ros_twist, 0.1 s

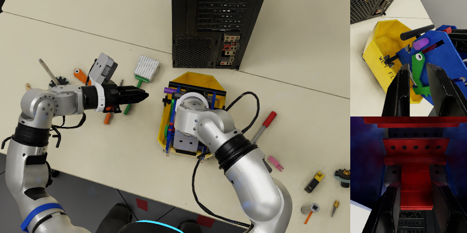R 378 18 191, 54 5 -84, -11 99 -1, 32. L 354 132 195, 49 -78 -39, -44 -60 66, 19. Camera 81 -28 942, 31 10 -95, 30 -96 0

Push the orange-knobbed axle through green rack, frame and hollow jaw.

right_twist: {linear: {x: 0.000, y: 0.000, z: 0.000}, angular: {x: 0.00, y: 0.00, z: 0.00}}
right_gripper: {position: 0.000}
left_twist: {linear: {x: -0.017, y: 0.026, z: -0.099}, angular: {x: 0.40, y: -0.15, z: 0.24}}
left_gripper: {position: 0.033}
